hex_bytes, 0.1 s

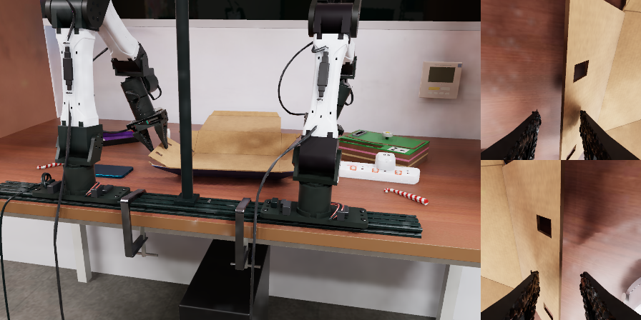R 192 319 1065, -33 94 4, 94 34 -7, 35. L -224 321 1105, 34 94 -3, 94 -34 -8, 34. Camera 367, 0 31 95, 100 -1 0

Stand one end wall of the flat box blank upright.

8008008008008008009D78047FE8048008008009B6
